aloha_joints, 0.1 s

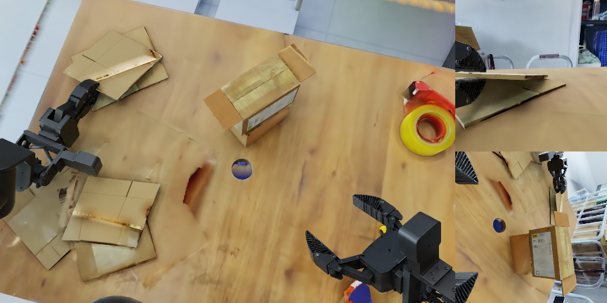R joints 11 -91 39 -135 -58 -1 -2, 292 -149 205, 44 68 -59, 77 -62 -14, 105. L joints -3 49 -39 -64 -37 -3 33, 471 412 50, 96 -15 -25, -25 3 -97, 8. Camera 163 -2 906, 27 7 -96, 26 -97 0
[-0.047, 0.858, -0.673, -1.124, -0.647, -0.060, 0.573, 0.08, 0.185, -1.584, 0.681, -2.358, -1.006, -0.014, -0.042, 1.00]

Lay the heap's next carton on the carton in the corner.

[-0.028, 0.948, -0.657, -1.303, -0.588, 0.022, 0.295, 0.17, 0.185, -1.584, 0.681, -2.358, -1.006, -0.014, -0.042, 1.00]
